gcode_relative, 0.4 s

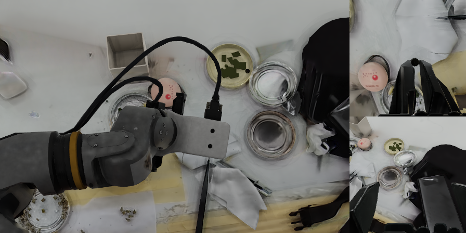R 167 -276 188, 75 34 -57, 39 -92 -3, 82. L 249 -15 51, 16 -32 -94, -93 27 -25, 8. Camera 97 14 711, 26 -3 -96, -13 -99 0

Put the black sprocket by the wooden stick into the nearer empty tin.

T2 G91 G1 X-0.4 Y-39.7 Z0.0 A3.7 B-4.3 C-12.4 S0.0
